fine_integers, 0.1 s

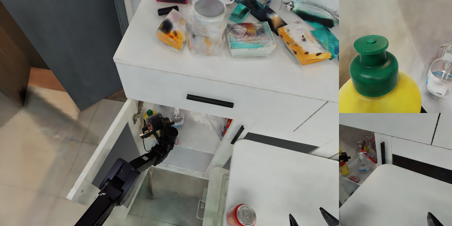R 264 -344 179, 89 33 -32, 34 -94 -2, 84. L 635 168 -125, 78 59 -20, 60 -80 -1, 62. Camera 153 -10 788, 50 9 -86, 17 -99 0
26377,-34400,17878,-23522,-4033,-16883,8435,63519,16762,-12484,-20560,-6708,-16718,6226

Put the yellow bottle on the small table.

26369,-34393,17856,-23536,-4020,-16878,8443,63637,16576,-12481,-20624,-6532,-16683,4467
